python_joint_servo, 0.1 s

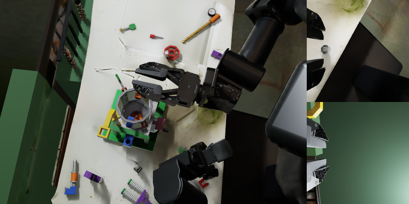R joints 162 -132 -116 -139 -31 7 -75, 425 -103 289, 100 -1 0, -1 -100 -1, 23. L joints -70 46 -106 -131 6 25 -58, 165 27 66, -40 -30 -87, -61 80 0, 39. Camera 304 198 1105, 8 -29 -96, -97 -26 0
right.servo_j([2.826, -2.300, -2.027, -2.431, -0.550, 0.114, -1.312])
right.gripper.move(0.023)
left.servo_j([-1.225, 0.810, -1.852, -2.283, 0.099, 0.440, -1.014])
left.gripper.move(0.039)

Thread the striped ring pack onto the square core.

left.servo_j([-1.211, 0.805, -1.860, -2.277, 0.089, 0.447, -0.996])
